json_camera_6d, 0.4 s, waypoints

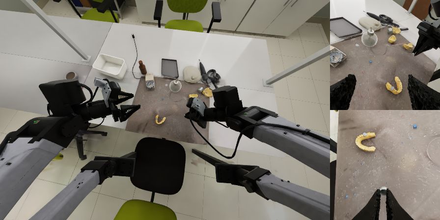R 112 30 466, -68 9 72, 36 -82 45, 10. L -127 -35 376, 80 -27 53, 55 68 -48, 70. Camera 528, -2 -28 -96
{"right": {"position": [0.112, 0.030, 0.466], "rotation": [-0.635, -0.565, -0.528, 0.359, -0.820, 0.446], "gripper": 0.010}, "left": {"position": [-0.127, -0.035, 0.376], "rotation": [0.229, -0.677, -0.699, 0.549, 0.683, -0.482], "gripper": 0.070}}

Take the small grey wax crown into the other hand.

{"right": {"position": [0.086, -0.002, 0.435], "rotation": [-0.351, -0.403, -0.845, 0.169, -0.915, 0.366], "gripper": 0.008}, "left": {"position": [-0.066, -0.034, 0.393], "rotation": [0.133, -0.439, -0.889, 0.218, 0.887, -0.406], "gripper": 0.062}}
